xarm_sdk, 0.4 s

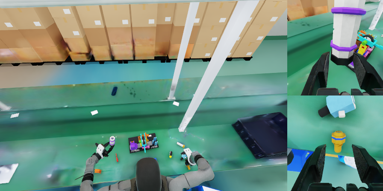R 143 -339 62, 2 -1 -100, 19 -98 2, 42. L 280 255 229, 73 -63 -25, -65 -76 0, 36. Camera -47 25 1129, 66 -4 -75, -7 -100 -1
right.set_servo_cartesian([142.9, -338.6, 62.0, 179.0, -0.8, 11.2])
right.set_gripper_position(434)
left.set_servo_cartesian([279.8, 254.8, 228.8, -179.4, -75.4, -41.4])
left.set_gripper_position(375)

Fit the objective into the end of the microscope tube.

right.set_servo_cartesian([138.7, -339.2, 60.3, 178.7, -0.2, 11.5])
right.set_gripper_position(444)
left.set_servo_cartesian([281.2, 254.1, 233.4, -177.6, -76.3, -43.2])
left.set_gripper_position(0)
